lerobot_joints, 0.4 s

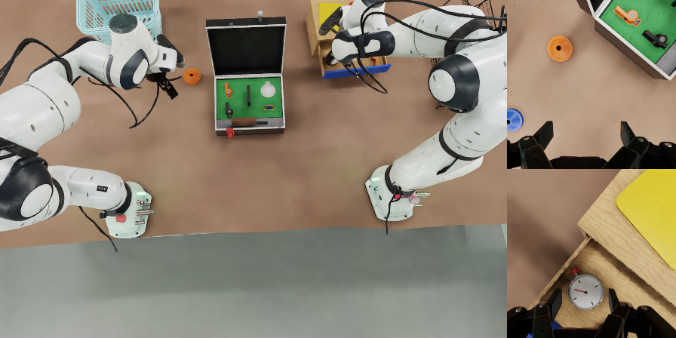R joints 13 12 5 -133 3 152 -28, 519 -347 97, 8 7 -99, 69 -72 1, 65. L joints -12 -19 -20 -147 -8 129 27, 362 309 216, 0 0 -100, -79 -61 0, 89. Camera -156 16 1217, 20 0 -98, -6 -100 -1
{"right_j1.pos": 12.8, "right_j2.pos": 11.9, "right_j3.pos": 5.4, "right_j4.pos": -133.1, "right_j5.pos": 3.4, "right_j6.pos": 152.0, "right_j7.pos": -28.3, "right_grip.pos": 72, "left_j1.pos": -12.0, "left_j2.pos": -18.5, "left_j3.pos": -19.5, "left_j4.pos": -146.7, "left_j5.pos": -7.5, "left_j6.pos": 129.3, "left_j7.pos": 27.1, "left_grip.pos": 100}

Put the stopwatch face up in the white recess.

{"right_j1.pos": 13.0, "right_j2.pos": 14.0, "right_j3.pos": 5.3, "right_j4.pos": -132.7, "right_j5.pos": 3.1, "right_j6.pos": 153.6, "right_j7.pos": -28.0, "right_grip.pos": 72, "left_j1.pos": -12.0, "left_j2.pos": -18.5, "left_j3.pos": -19.5, "left_j4.pos": -146.7, "left_j5.pos": -7.5, "left_j6.pos": 129.3, "left_j7.pos": 27.1, "left_grip.pos": 100}
